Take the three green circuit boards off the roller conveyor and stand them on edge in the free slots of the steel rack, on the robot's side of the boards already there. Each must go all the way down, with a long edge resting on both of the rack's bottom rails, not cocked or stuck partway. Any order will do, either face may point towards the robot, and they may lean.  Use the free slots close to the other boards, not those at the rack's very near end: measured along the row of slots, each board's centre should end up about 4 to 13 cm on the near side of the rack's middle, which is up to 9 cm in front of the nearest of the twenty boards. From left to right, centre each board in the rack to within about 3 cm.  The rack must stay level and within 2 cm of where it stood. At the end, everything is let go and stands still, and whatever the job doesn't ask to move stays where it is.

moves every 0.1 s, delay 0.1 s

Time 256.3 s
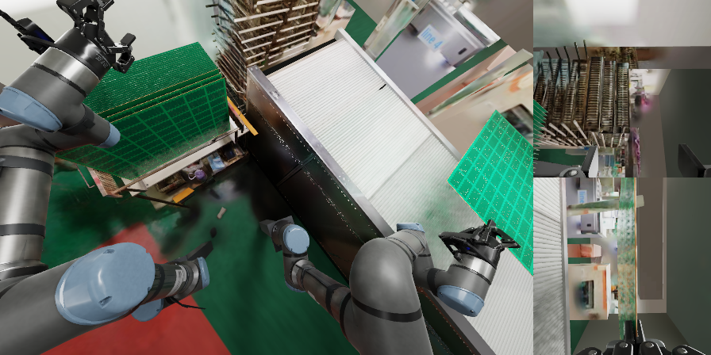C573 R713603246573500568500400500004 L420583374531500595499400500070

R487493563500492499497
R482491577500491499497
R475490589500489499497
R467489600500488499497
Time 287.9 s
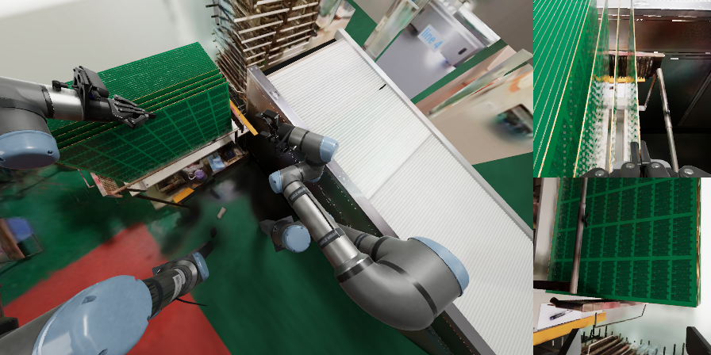C573 R512641344428544554469410531088 L418635338560569541560496420003

L500501500500500500509
L500501500500500500509
hold
hold
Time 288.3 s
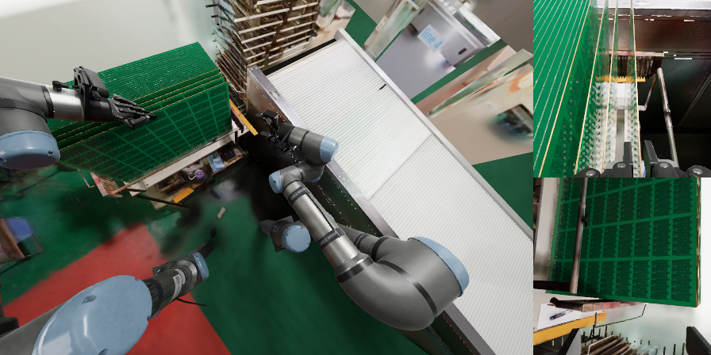C573 R512641344428544554469410531088 L418635338559569541560496420012

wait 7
L500498500
L500496500
L500490500
L500484500
L500479500
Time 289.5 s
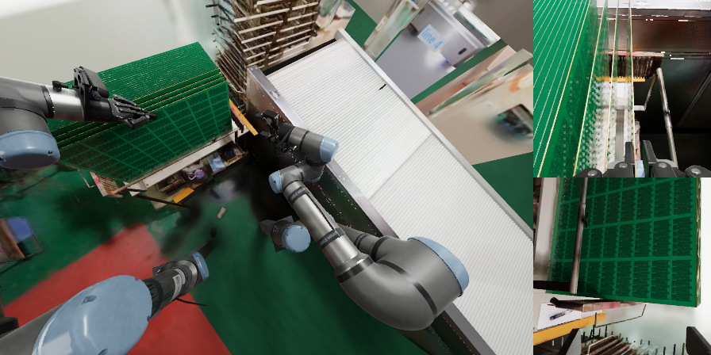C573 R512641344428544554469410531088 L418635338560569541560495420012

L500476500
L498475498
L496474497
L494474495
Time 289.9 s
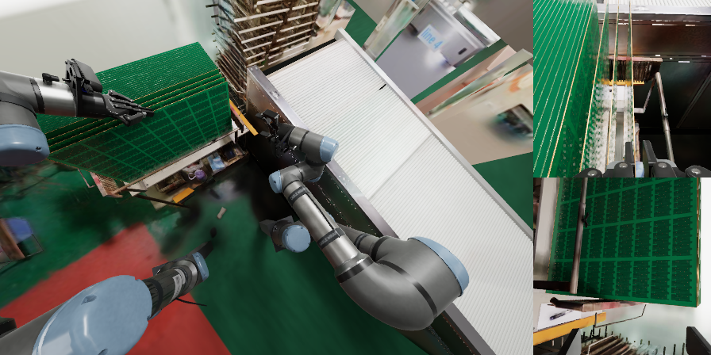C573 R512641344428544554469410531088 L418630338560569541560495420012

L492474494
L491475494
L491475494
L491476493501500500540
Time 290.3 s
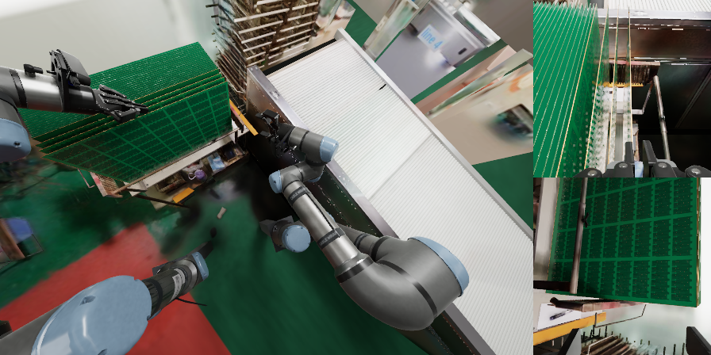C573 R512641344428544554469410531088 L416624337560569541560495420012

L490476493501500500540
L490476492501500500540
L489476492500500500540
L489477491500500500540
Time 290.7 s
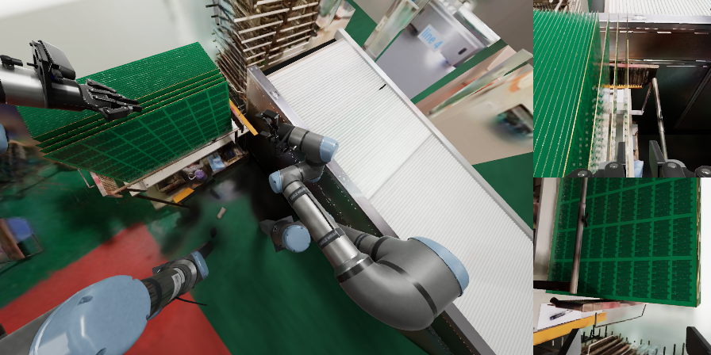C573 R512641344428544554469410531088 L414619335560569541560495420039

L488477491500500500540
L491482493500500500536
L493487495500500500536
L496491497501500500528
